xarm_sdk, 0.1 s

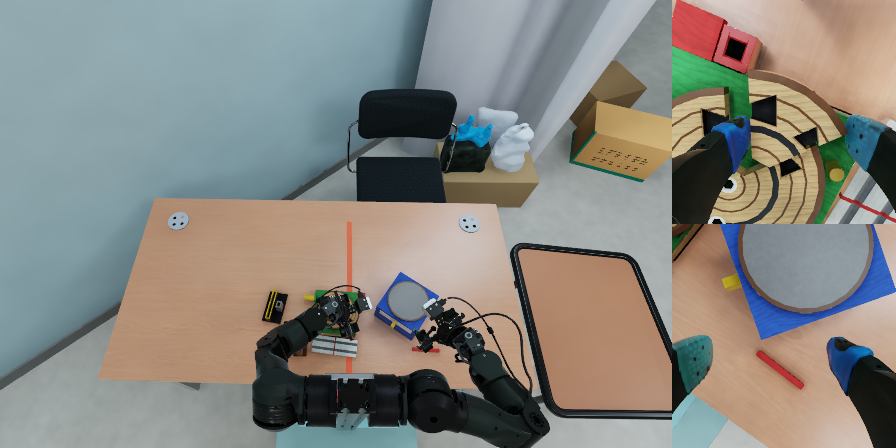R 235 -235 187, 47 32 -82, 57 -82 1, 71. L 295 -14 43, 14 -35 -93, -95 -31 -3, 58. Camera -84 30 1320, 51 1 -86, 1 -100 0
right.set_servo_cartesian([234.9, -235.1, 186.6, 179.6, -34.9, 34.7])
right.set_gripper_position(657)
left.set_servo_cartesian([294.6, -14.1, 43.0, -178.4, -21.9, -72.5])
left.set_gripper_position(536)

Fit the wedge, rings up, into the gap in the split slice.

right.set_servo_cartesian([234.8, -235.0, 186.5, 179.5, -34.9, 34.7])
right.set_gripper_position(653)
left.set_servo_cartesian([292.5, -21.0, 37.2, -177.7, -23.2, -73.8])
left.set_gripper_position(157)
